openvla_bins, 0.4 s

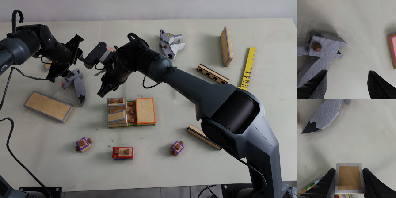R -121 -60 695, -39 21 90, 51 -76 40, 31. L -251 -115 734, 12 16 98, 55 -83 7, 52. Camera 717, 2 -44 -90

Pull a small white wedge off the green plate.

107 122 152 133 137 163 0 99 105 141 140 112 161 136
